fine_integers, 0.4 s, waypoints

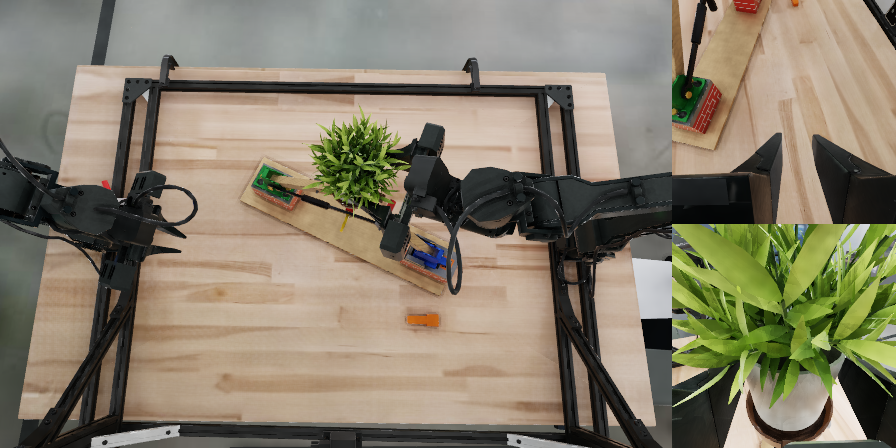R 35 -22 323, 34 91 -22, 94 -35 0, 61. L -40 283 192, -13 -65 -75, -98 21 -1, 21. Camera -170 12 913, 23 1 -97, 2 -100 0
3457,-2182,32317,-16539,-11523,-13304,6129,-3980,28315,19215,15703,-19625,6138,2073

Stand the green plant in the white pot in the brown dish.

3458,-2199,31715,-16528,-11508,-13331,2100,-3980,28317,19199,15703,-19641,6132,2108
